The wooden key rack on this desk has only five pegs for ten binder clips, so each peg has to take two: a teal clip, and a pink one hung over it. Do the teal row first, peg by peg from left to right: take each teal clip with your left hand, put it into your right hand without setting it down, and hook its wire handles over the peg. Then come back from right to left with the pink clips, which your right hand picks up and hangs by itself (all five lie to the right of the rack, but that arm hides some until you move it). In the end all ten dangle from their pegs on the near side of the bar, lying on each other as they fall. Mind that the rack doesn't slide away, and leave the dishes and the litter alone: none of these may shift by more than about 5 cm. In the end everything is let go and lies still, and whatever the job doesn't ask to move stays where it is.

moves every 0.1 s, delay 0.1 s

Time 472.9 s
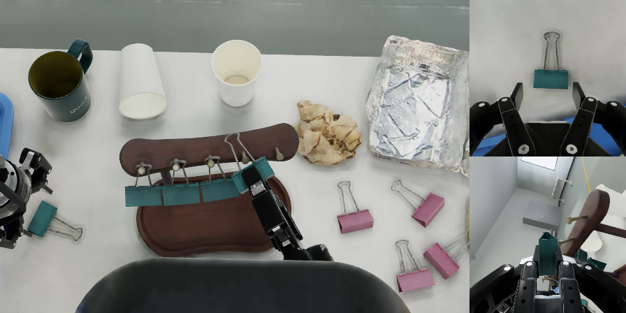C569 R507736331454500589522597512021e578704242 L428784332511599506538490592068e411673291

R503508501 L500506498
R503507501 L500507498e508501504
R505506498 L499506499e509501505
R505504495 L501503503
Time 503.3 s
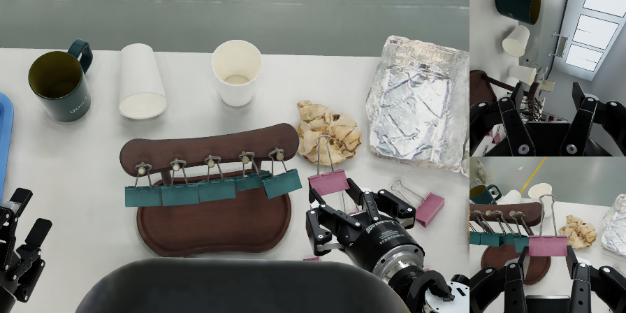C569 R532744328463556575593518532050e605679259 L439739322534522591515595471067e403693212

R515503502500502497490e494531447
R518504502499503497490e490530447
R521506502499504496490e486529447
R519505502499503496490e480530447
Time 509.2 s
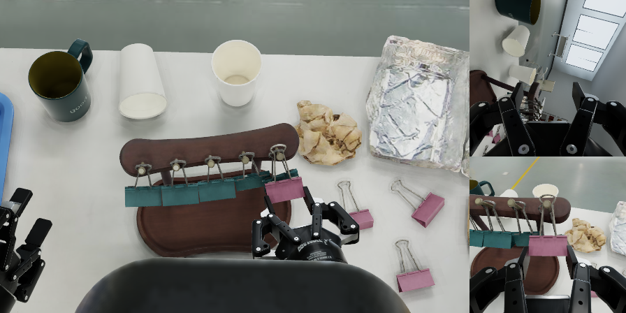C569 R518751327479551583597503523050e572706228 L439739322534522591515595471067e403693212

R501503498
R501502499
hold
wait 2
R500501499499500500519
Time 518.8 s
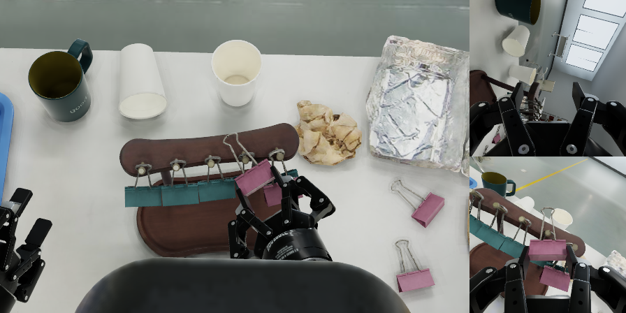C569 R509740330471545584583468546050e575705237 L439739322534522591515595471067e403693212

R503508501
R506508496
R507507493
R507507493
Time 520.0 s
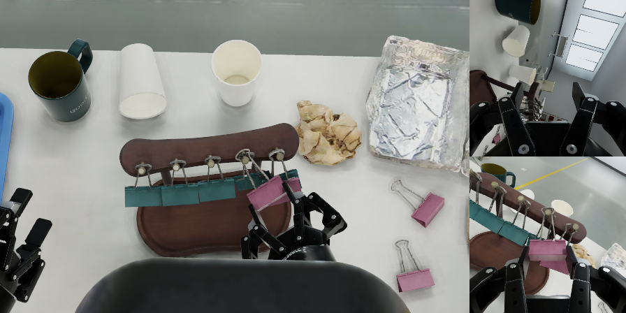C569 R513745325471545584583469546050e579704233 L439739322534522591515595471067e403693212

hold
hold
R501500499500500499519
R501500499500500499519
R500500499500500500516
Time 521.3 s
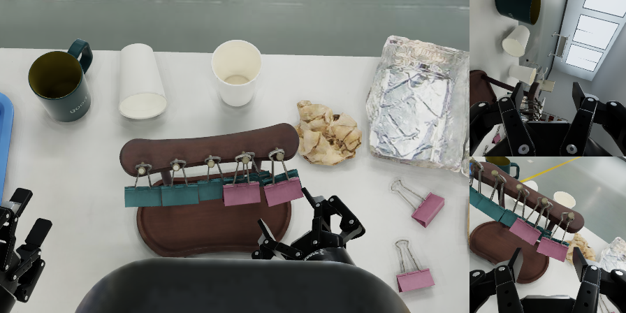C569 R520745322467553578580472553067e587700232 L439739322534522591515595471067e403693212

R537513503494497497500
R525507504496498498500
R524509505497498498500
R528512507496498499500
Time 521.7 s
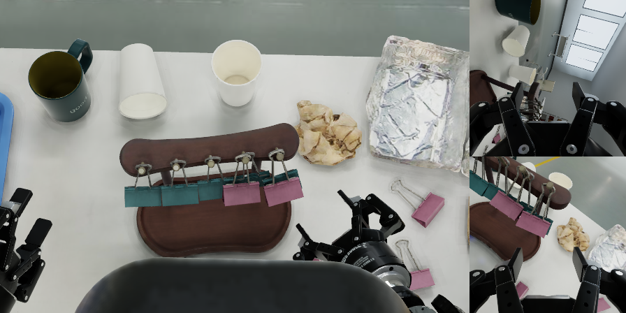C569 R531750323465560572577475558067e595695234 L439739322534522591515595471067e403693212

R536514509495498497500
R524509507497498498500
R524509508498499498500
R527513508496498499500
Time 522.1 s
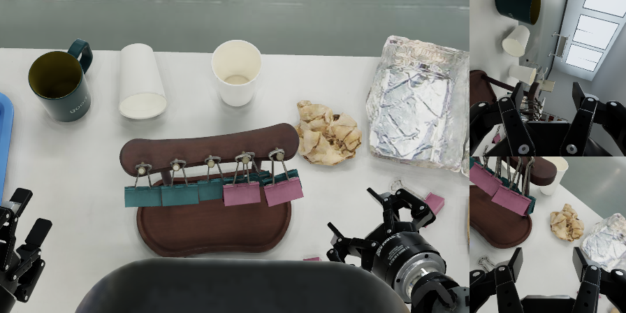C569 R542755325464565568575477562067e601691236 L439739322534522591515595471067e403693212

R533515511496498498500
R524510509
R523510509497499499500
R525514509496498499500
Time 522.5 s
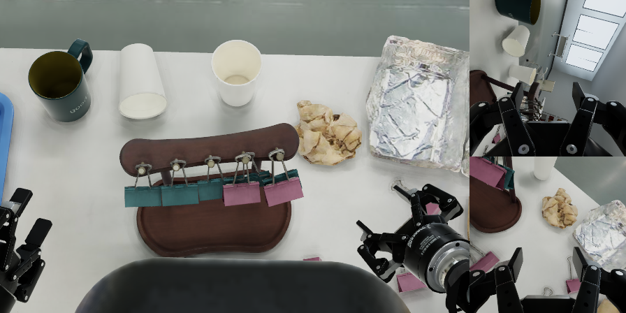C569 R552761327463569562573480565067e604688239 L439739322534522591515595471067e403693212

R533516513496498498500
R521510509497499499500
R521511509497499499500
R523517509496497499500
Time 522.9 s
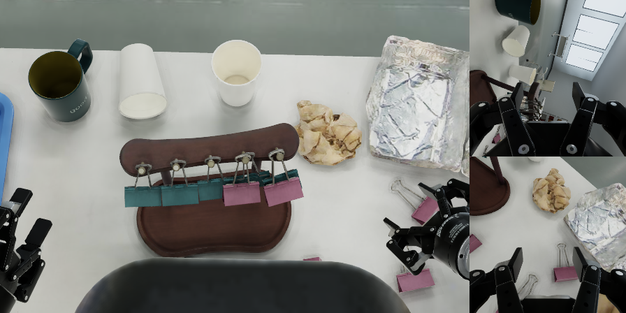C569 R563767330462573557571483568067e604686244 L439739322534522591515595471067e403693212

R527518511496498498500
R517511509497499499500
R511512507497498499500
R508514506496497500500
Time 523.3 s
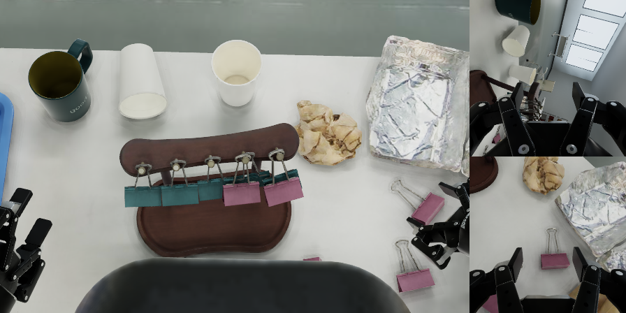C569 R572774332463577552569485571067e603686250 L439739322534522591515595471067e403693212

R506512506496498500500
R504509506497499500500
R502508505498499500500
R502506504
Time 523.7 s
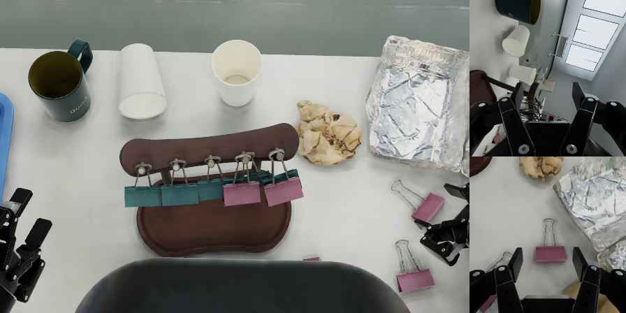C569 R575779333462580547567489573067e600687256 L439739322534522591515595471067e403693212

R500505503499499500500e497497512
R501505502498499500500e497496513
R504502506
R502503504499499500500
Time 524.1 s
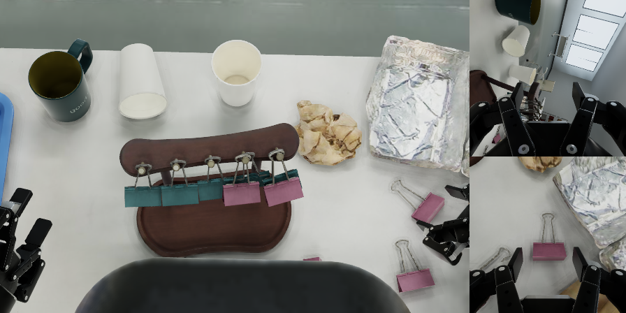C569 R577781334462581545567490574067e598687260 L439739322534522591515595471067e403693212

R499504502
R498501504
R497500502
R497499501
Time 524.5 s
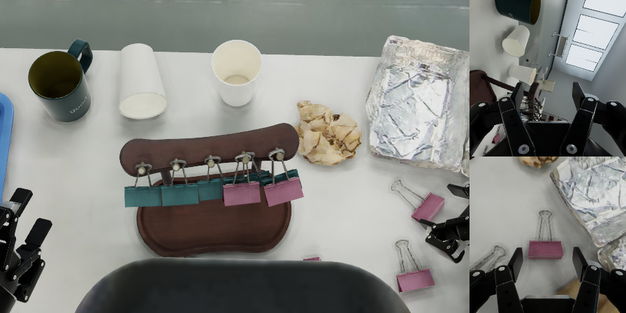C569 R577782334462581544566491575067e596687262 L439739322534522591515595471067e403693212

R498499501
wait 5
R500504500
R500507500
R499508499
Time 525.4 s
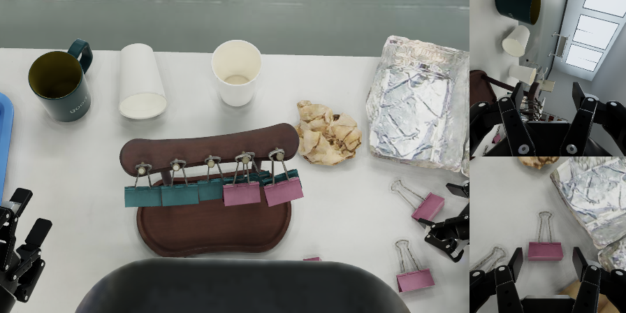C569 R577784334462581544566491575067e595688263 L439739322534522591515595471067e403693212

R498504500
R499504500
R500505500
R499507500
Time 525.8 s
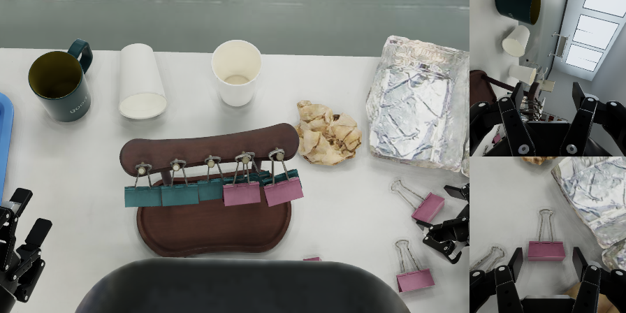C569 R577786334462581544566491575067e593689264 L439739322534522591515595471067e403693212

R498507500
R498504500
hold
hold
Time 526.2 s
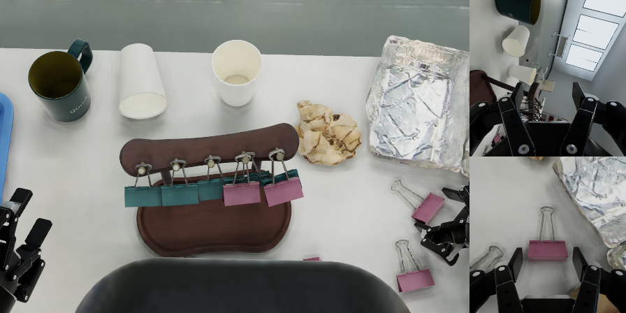C569 R577787334462581544566491575067e590690266 L439739322534522591515595471067e403693212

hold
hold
R500500500500499500460
R500500500500499500460
R500500501500500500460
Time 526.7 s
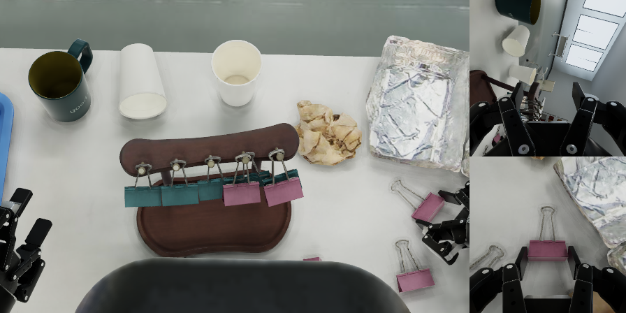C569 R577787334461581544565491575050e590690266 L439739322534522591515595471067e403693212

R500500500500500500460
R500500500500500500460
R501500500500500500460
R502490500
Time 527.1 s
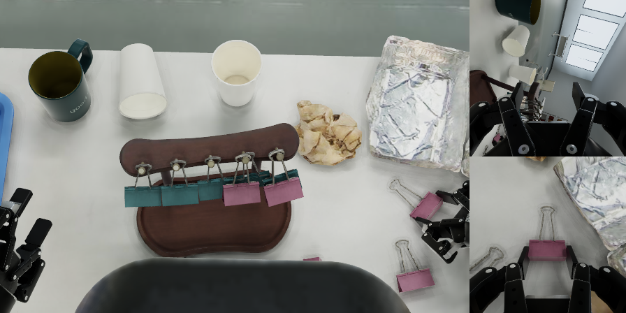C569 R577787334461581544565491575050e592689265 L439739322534522591515595471067e403693212

R500479500
R502470499504501500490
R503468498508502501490
R496461493509502502490
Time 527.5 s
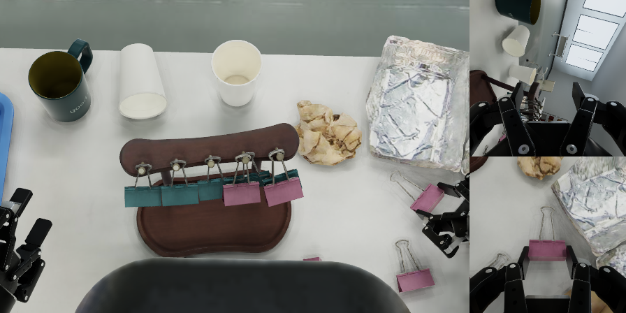C569 R574776335460578549566487574050e601685257 L439739322534522591515595471067e403693212

R491455491509503501490
R483454490509502501490
R478457489508501501490
R471460489507501502490e513485485
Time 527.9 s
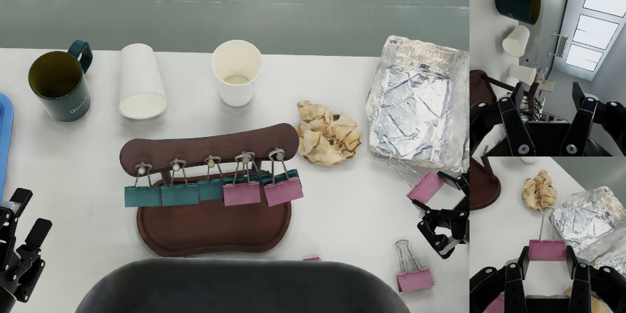C569 R567757333461570560569478569050e610679246 L439739322534522591515595471067e403693212

R467463490507501502490
R463467491507501501490
R459470491507501502490
R460477492505501503490
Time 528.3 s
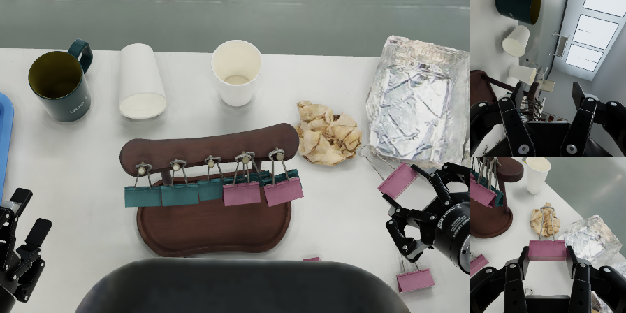C569 R552743330462562569571472565050e611677242 L439739322534522591515595471067e403693212

R463483493504501502490
R466485494504501502490
R464487495504500503490
R464490495504500502490
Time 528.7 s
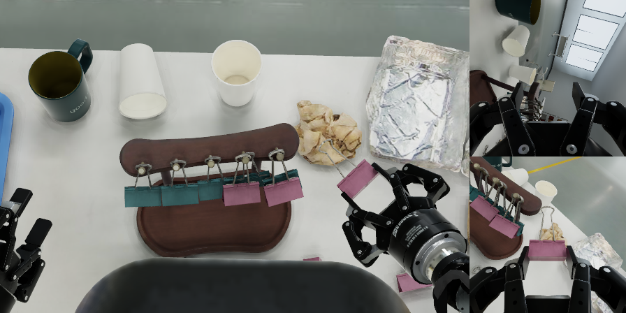C569 R539737328462557573572469562050e607683242 L439739322534522591515595471067e403693212

R464490496503501502490
R462490497503501502490
R460492497504500503490
R461493497504500503490
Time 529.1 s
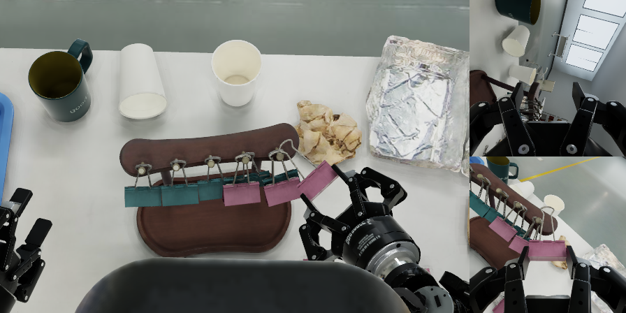C569 R524734327462553576573467560050e599692243 L439739322534522591515595471067e403693212

R463497498503501502490
R462498499503501502490
R465498499502501502490
R477498499
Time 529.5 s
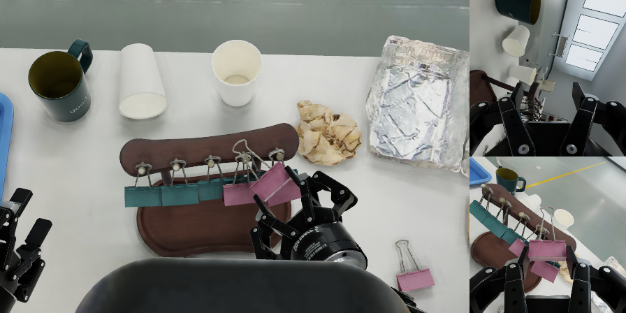C569 R510734326463550579575465557050e588699245 L439739322534522591515595471067e403693212

R482501501501500502490
R484505502502501501490
R484504502
R486503501
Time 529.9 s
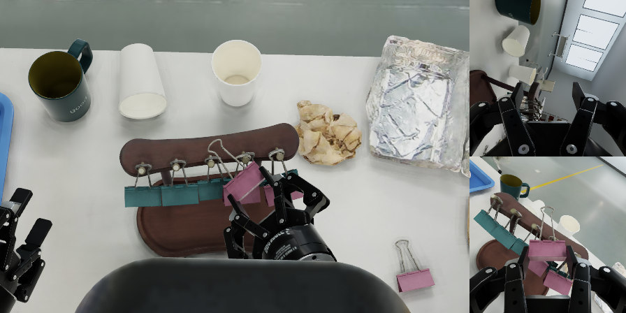C569 R504735327463548580575466556050e582702246 L439739322534522591515595471067e403693212

R489502502
R491502501501500501490e489505494
R493501501e490505492
R493504499
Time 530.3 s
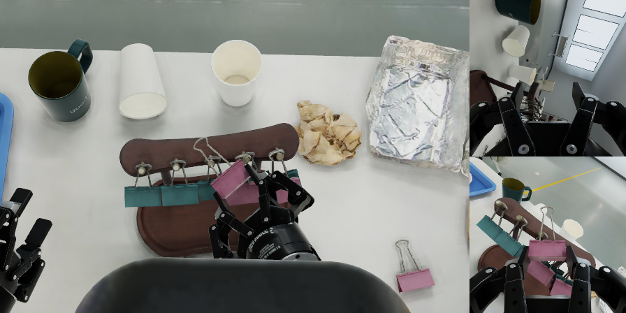C569 R500736327462547580575465556050e578704246 L439739322534522591515595471067e403693212

R493502500500501501490
R493501501
R495501500
hold
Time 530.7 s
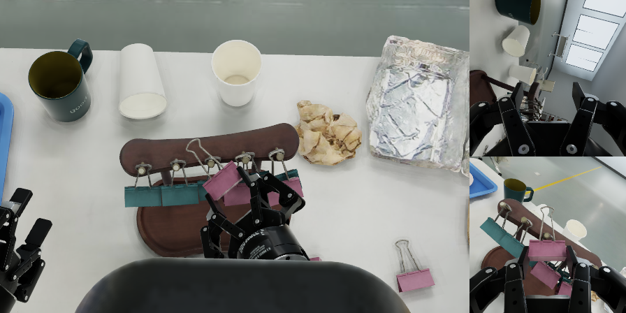C569 R498737327463546580576466555050e575705245 L439739322534522591515595471067e403693212

hold
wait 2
R501504502501500500490
R501507504502499499490
R502510505
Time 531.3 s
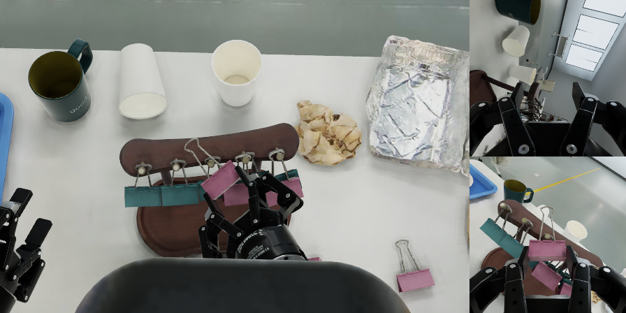C569 R498738328463545581576465555050e575705245 L439739322534522591515595471067e403693212

R502509505
R503509502
R504509500
R507509497
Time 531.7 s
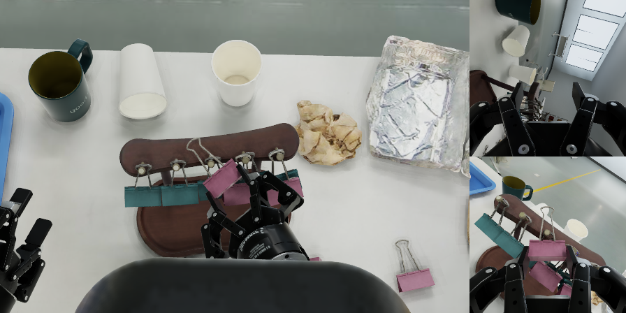C569 R499741330462545581576464555050e576704246 L439739322534522591515595471067e403693212

R508509494
R508508494
R505505496
R505504497e501501491
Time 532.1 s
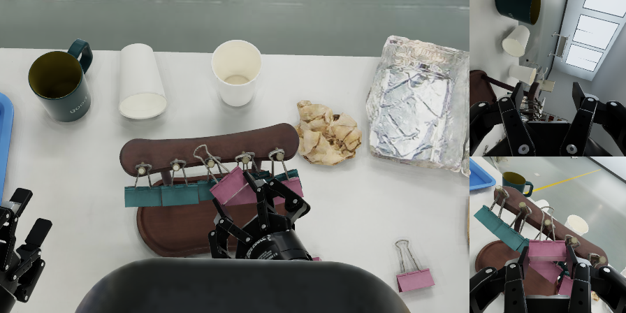C569 R501744328462545581575464555050e577704244 L439739322534522591515595471067e403693212

R505504496e501501490
R505505494
R505504495
R505504496
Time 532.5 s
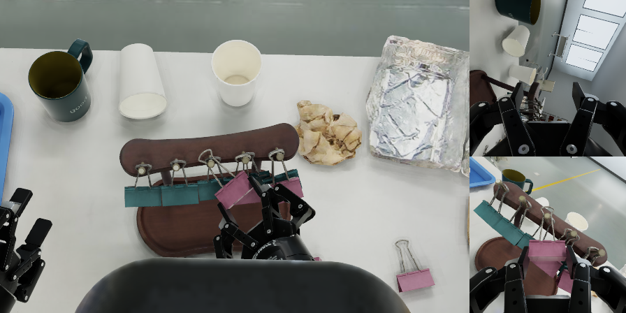C569 R503745327463545581576464555050e578704242 L439739322534522591515595471067e403693212

R503503497
R502502498
R501501499
hold
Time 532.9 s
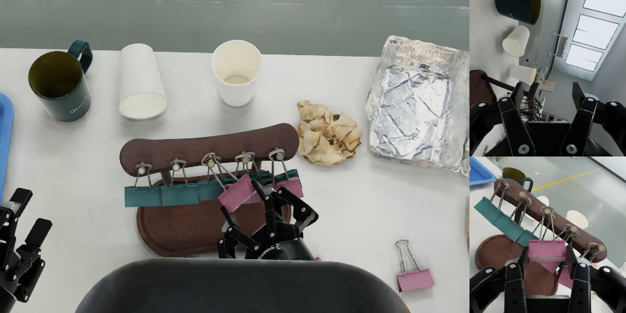C569 R503745326462545581575464555050e578704241 L439739322534522591515595471067e403693212

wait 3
R501501499499500500519
R501501499500500500519
R500500500500500500516
hold
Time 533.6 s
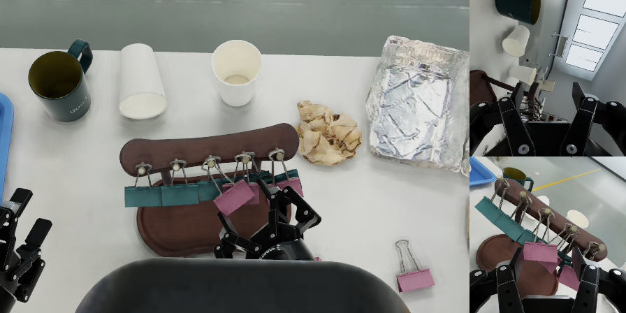C569 R503745326463545581575464555067e578704241 L439739322534522591515595471067e403693212

hold
hold
hold
R503498494498496500500
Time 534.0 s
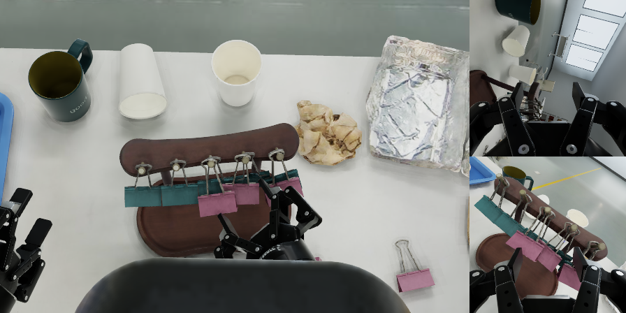C569 R503746326463546581575464555067e580703241 L439739322534522591515595471067e403693212

R505497488495492499500
R513502482493489496500
R516506478493486496500
R521513478493485496500
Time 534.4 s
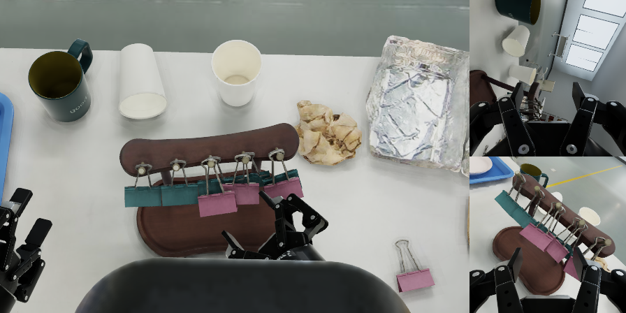C569 R505746318451554568565470570067e588699242 L439739322534522591515595471067e403693212

R524518479492485495500
R526523482492486495500
R526525486493486495500
R519518493496492496500
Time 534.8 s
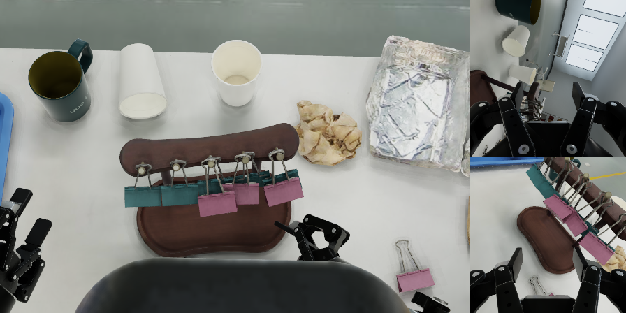C569 R513754308440563549546477586067e599691245 L439739322534522591515595471067e403693212

R519518499496493497500
R520525495493488497500
R521520500496492496500
R519519503496492497500
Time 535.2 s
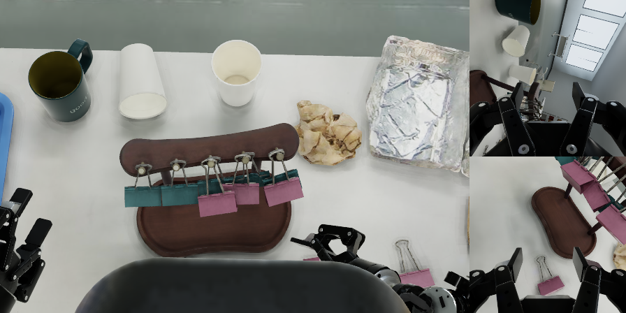C569 R520762307437569537534482592067e602687250 L439739322534522591515595471067e403693212

R519526500493488497500
R518520506496492497500
R511517507497493498500
R510519503495491498500
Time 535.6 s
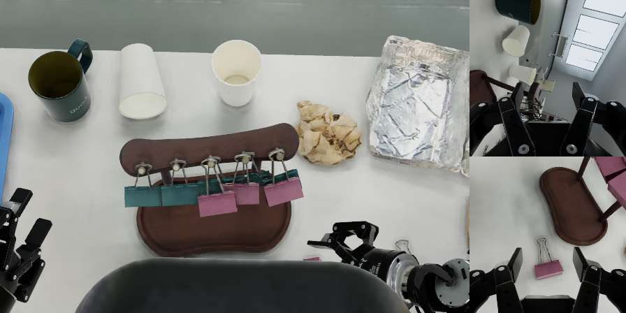C569 R526771306435573521520489597067e601686256 L439739322534522591515595471067e403693212

R510517506496492498500
R506511506497494499500
R503511503497495499500e490497519
R501510502498495499500e489496520
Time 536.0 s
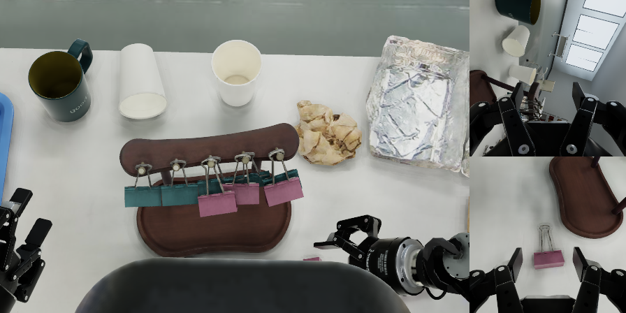C569 R530777306434575510510496599067e596687263 L439739322534522591515595471067e403693212

R502507506499496498500
R500506504499496499500
R500506502498496500500
R500507501498497499500
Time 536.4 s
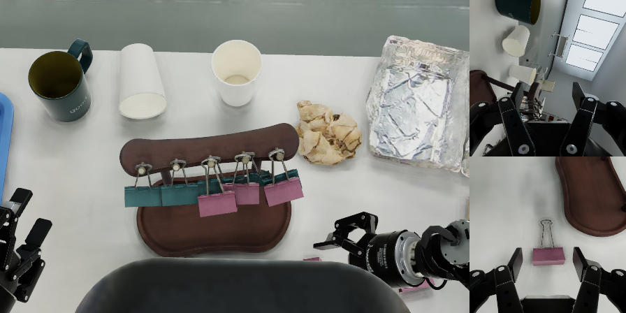C569 R531780308435576504504498600067e593686268 L439739322534522591515595471067e403693212

R500507502499497499500e489497514
R500506500499497500500e489496515
R501502506
R499500503
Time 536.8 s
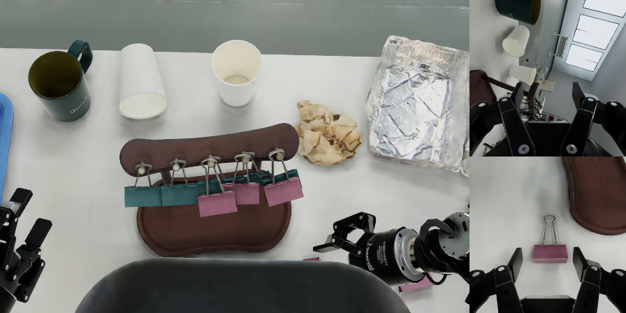C569 R531782308435576501501499600067e589686272 L439739322534522591515595471067e403693212

hold
hold
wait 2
R500504501
R501508501
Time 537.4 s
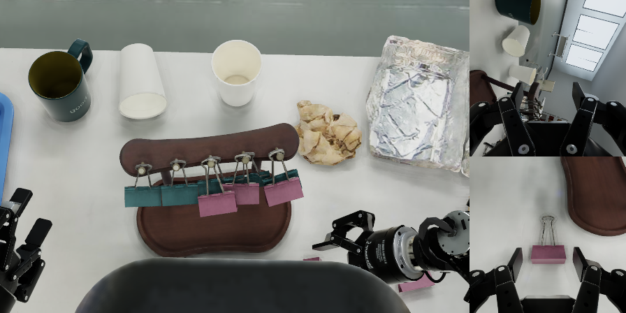C569 R531783309435576501501499600067e588686273 L439739322534522591515595471067e403693212

R499508499499499499500
R499505497
R498504499
R500506500e492499506
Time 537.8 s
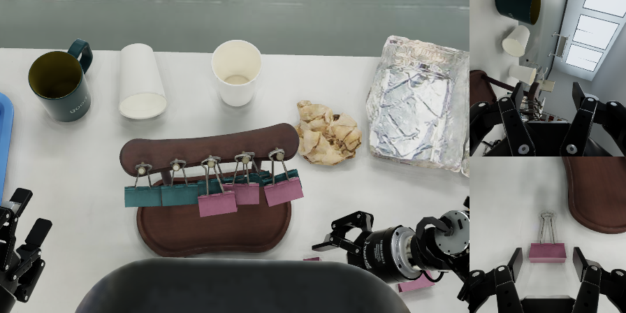C569 R531785309436577500500500600067e585687273 L439739322534522591515595471067e403693212

R499507499e491500507
R499505502
R498503501
R499501499
